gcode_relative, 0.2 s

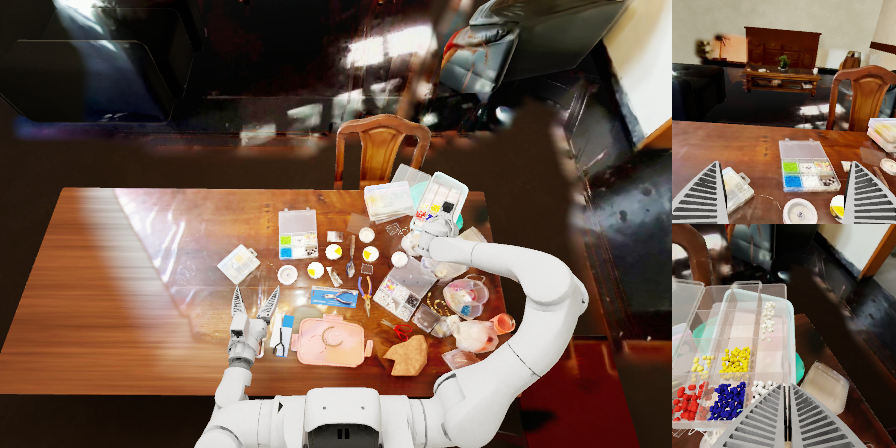R 595 -384 267, 51 -42 -75, -45 -87 18, 3. L 353 255 273, 93 -5 -36, -2 -100 8, 119. Camera 50 21 1415, 42 -1 -91, 0 -100 1

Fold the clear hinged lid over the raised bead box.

T1 G91 G1 X1.1 Y17.5 Z-0.1 A1.2 B0.2 C2.8 S0.0
T2 G91 G1 X8.6 Y-0.4 Z-3.6 A-3.2 B0.6 C-0.5 S118.7
